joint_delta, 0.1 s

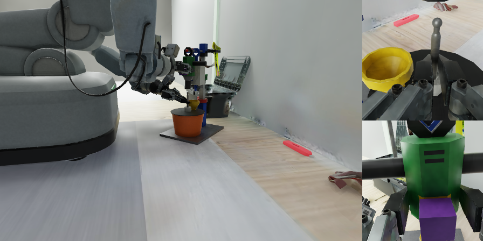R joints -27 38 -82 105 28 35 41, 336 -11 282, 72 68 -13, 69 -72 0, 50. L joints 85 -71 -6 -86 -1 -17 18, 335 -11 150, 66 -69 -30, -73 -69 -1, 8. Camera 107 -903 331, 21 94 -27, 98 -22 0

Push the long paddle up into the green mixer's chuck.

R500500500499499501500459 L500501500499499500501492
